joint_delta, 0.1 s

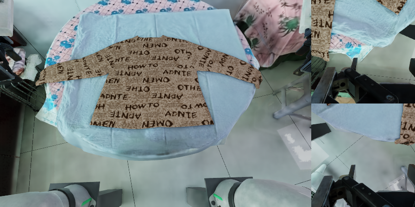R joints -14 -23 -7 -135 -5 113 97, 396 -478 311, -1 -2 -100, 90 -44 0, 85. L joints 6 -26 6 -138 3 111 -99, 396 399 315, -1 -2 -100, -94 -34 1, 85. Camera 75 -11 718, 43 -2 -90, -3 -100 0

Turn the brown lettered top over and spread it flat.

R503468492482508484474499 L499462491474504493491499
